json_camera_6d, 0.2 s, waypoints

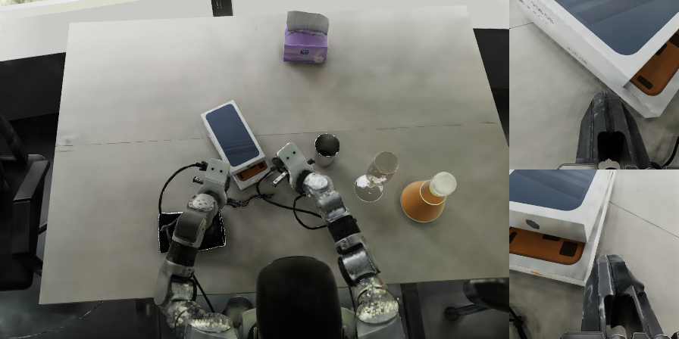R 51 -17 1135, -59 -39 71, 73 -63 26, 0. L -66 22 1123, 28 -41 87, 94 28 -17, 0. Camera 1077, -1 -36 -93
{"right": {"position": [0.051, -0.017, 1.135], "rotation": [-0.346, -0.672, -0.655, 0.731, -0.630, 0.261], "gripper": 0.000}, "left": {"position": [-0.066, 0.022, 1.123], "rotation": [0.175, -0.868, -0.465, 0.943, 0.283, -0.173], "gripper": 0.000}}

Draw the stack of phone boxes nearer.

{"right": {"position": [0.036, -0.010, 1.135], "rotation": [-0.363, -0.654, -0.663, 0.727, -0.644, 0.238], "gripper": 0.000}, "left": {"position": [-0.053, 0.005, 1.124], "rotation": [0.194, -0.854, -0.483, 0.944, 0.296, -0.143], "gripper": 0.000}}
